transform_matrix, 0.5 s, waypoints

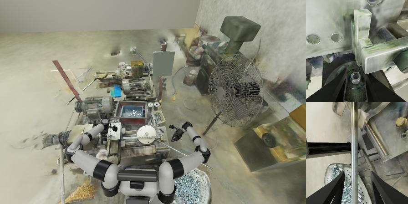R 384 -255 191, -39 57 -72, 69 -33 -64, 41. L 395 382 240, -29 30 -91, -96 -15 25, 26. Camera -114 -61 1286, 66 0 -75, 2 -100 2
right matrix: 0.605 0.693 -0.394 0.384 0.752 -0.334 0.568 -0.255 0.262 -0.640 -0.722 0.191; gripper: 0.041
left matrix: 0.055 -0.957 -0.286 0.395 -0.942 -0.145 0.303 0.382 -0.332 0.253 -0.909 0.240; gripper: 0.026

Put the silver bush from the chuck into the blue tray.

right matrix: 0.604 0.690 -0.398 0.384 0.753 -0.331 0.569 -0.256 0.261 -0.644 -0.719 0.190; gripper: 0.042
left matrix: 0.057 -0.959 -0.278 0.397 -0.938 -0.147 0.314 0.384 -0.342 0.243 -0.908 0.242; gripper: 0.000
